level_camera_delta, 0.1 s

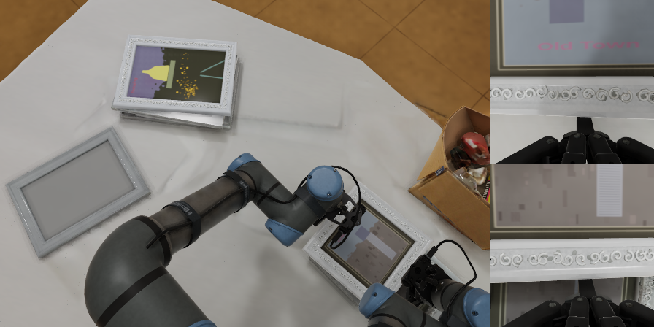R 447 1071 22, -4 98 21, 66 -13 74, 1. L 235 1072 211, 22 98 -1, -66 14 -74, 1. Camera 1148, 0 95 31, 100 0 0

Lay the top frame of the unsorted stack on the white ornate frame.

R509500490501501501499 L517500486499502499499
